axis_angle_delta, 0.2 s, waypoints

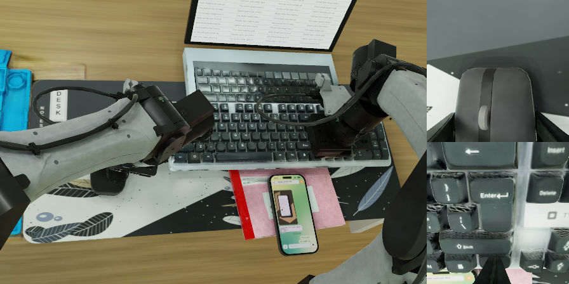R 288 -394 55, -1 0 -100, 1 -100 0, 0. L 301 -29 24, 32 24 -92, -11 -95 -29, 58. Camera 0 1 751, 39 -25 -89, -10 -97 23

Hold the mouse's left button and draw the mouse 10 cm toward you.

right position: -0.2 0.0 -0.3; rotation: 0.22 0.75 -0.62 0.5
left position: -0.9 0.0 0.0; rotation: 0.00 1.00 -0.03 2.0; gripper: 4.8
